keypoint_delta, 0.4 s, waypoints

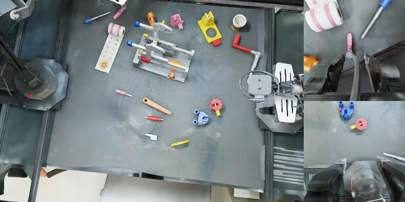R 317 675 131, -25 97 1, 7 1 100, 50. L -142 843 553, 8 98 20, -81 -5 59, 38. Camera 919, 1 98 19, 100 -1 0

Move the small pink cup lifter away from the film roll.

R500500500500500496501501504 L508521495498501501505500494
